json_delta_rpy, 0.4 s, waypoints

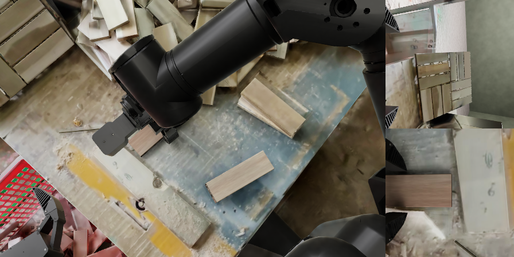R 431 -79 18, 1 0 -100, 100 -2 1, 59. L 473 221 175, 95 -17 -25, -17 -99 0, 94. Camera 221 12 825, 18 -17 -97, -69 -73 0

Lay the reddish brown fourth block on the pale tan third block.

{"right": {"position": {"x": -0.5, "y": 1.2, "z": -4.8}, "rotation": {"roll": 0.2, "pitch": 0.1, "yaw": 0.0}, "grip": 0.10}}
